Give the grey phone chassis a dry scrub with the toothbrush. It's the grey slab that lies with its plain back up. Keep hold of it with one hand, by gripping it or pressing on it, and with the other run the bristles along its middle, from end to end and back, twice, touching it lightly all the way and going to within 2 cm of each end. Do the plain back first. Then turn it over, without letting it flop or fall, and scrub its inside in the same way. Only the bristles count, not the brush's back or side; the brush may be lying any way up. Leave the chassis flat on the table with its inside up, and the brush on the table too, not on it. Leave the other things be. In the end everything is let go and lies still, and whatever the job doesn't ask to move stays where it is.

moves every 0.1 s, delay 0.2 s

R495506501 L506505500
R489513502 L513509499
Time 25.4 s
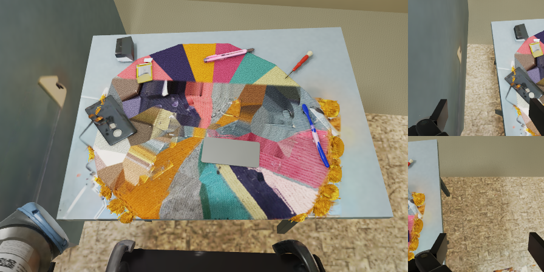C564 R642588316506589546599499489088 L372586343504587548600499493087

R476531506502498499500 L531521499500503500500
R467544508503496498500 L543529498501505500500
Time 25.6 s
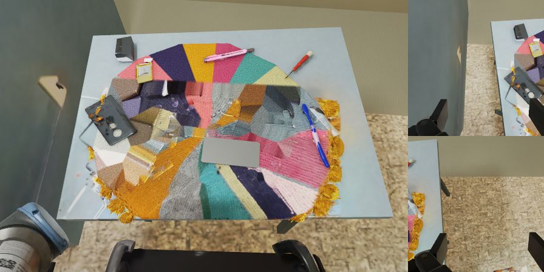C564 R642588316506589546599499489088 L373587343504587548600499493087

R458557511506493497500 L558539498501511499500
R455560511508491497500 L562541497501514499500
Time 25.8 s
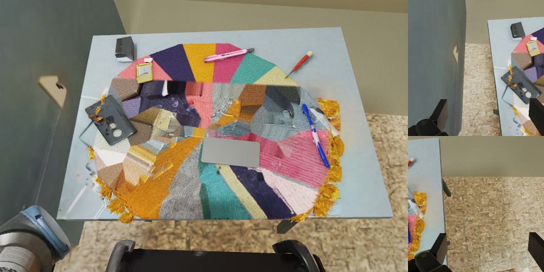C564 R637595317506588547600499490088 L379591343505587548600499491087

R452562512510490498500 L566543497501519499500
R450561512511489499500 L566543497502520499500
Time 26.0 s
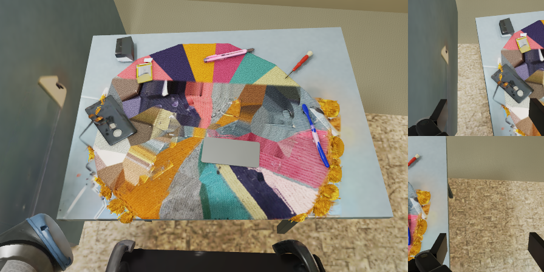C564 R629605319505586550600497495088 L389598343509587548599498485087

R448558512511489501500 L567543497502524498500
R446556511511490502500 L567542498502525497500
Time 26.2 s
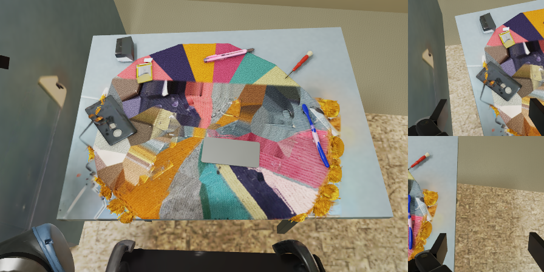C564 R621616322503583556600496501088 L401606342515587548596498473087

R445554511509491503500 L567541497502527497500
R445553511508492503500 L567541497503528497500
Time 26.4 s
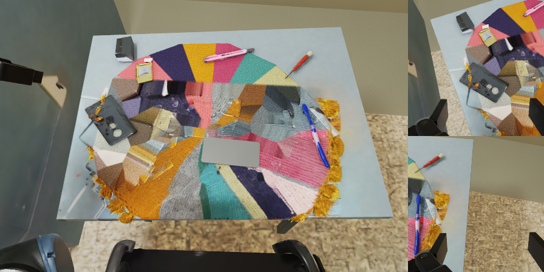C564 R611627324498578562600496508088 L413614341523586546591497459087

R445552510506494503500 L567542496503529497500
R445552509505496503500 L566542497503530496500
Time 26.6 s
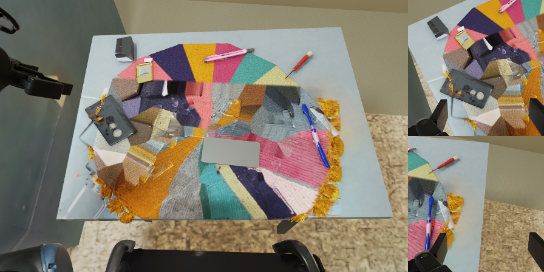C564 R601636326493574566599498513088 L425621341532585542583496444087

R445553509502498501500 L566542496503530496500
R446554509 L566542497504531496500
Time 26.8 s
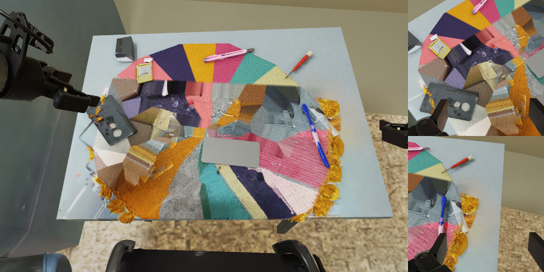C564 R591645328489571569599499516088 L437629340541583537571496430087

R455553507 L566543496504530495500
R463552505 L565544496503531495500
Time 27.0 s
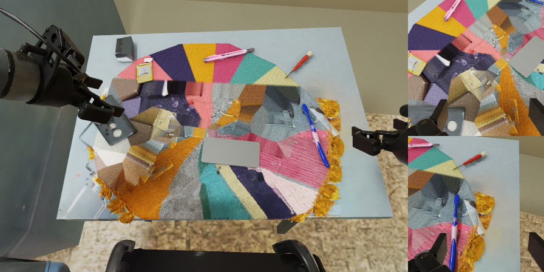C564 R581655330488570570598500518088 L449636339550581530557496418087

R481539502 L563545495503530494500
R492529500 L563545496503531494500
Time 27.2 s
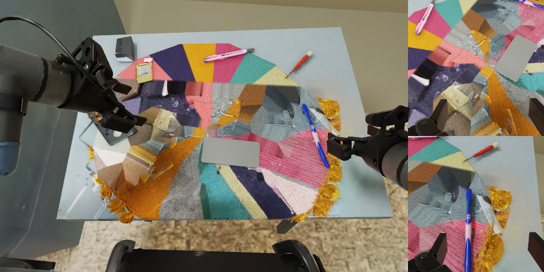C564 R573665331488571570598500518088 L461644339558579522540496408087

R500512500 L560548496503529494500
R500506500 L559550497503529494500
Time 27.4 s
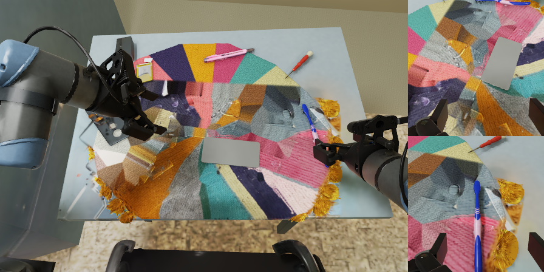C564 R570672332488571570598500518088 L472652338563576511521497402087

L543550497502521495500
L530548499502514496500
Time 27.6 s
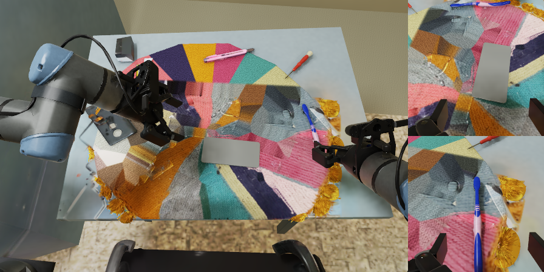C564 R570674332488571570598500518088 L483661337567574500503498400087

L513537499501506498500
L506527500
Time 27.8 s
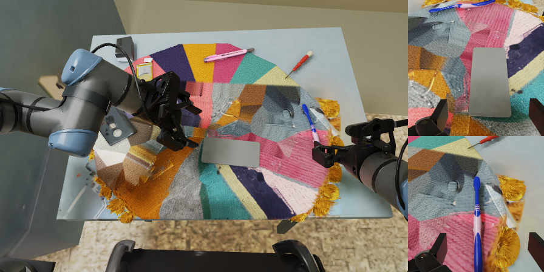C564 R570674331488571570598499518088 L490668336569572493491499400087

L501512500
L500506500
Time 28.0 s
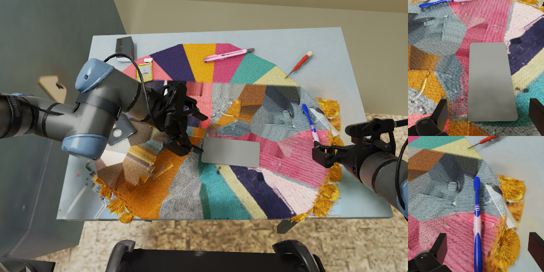C564 R570674332488571570598499518088 L493677336570571490486500401087

hold
hold
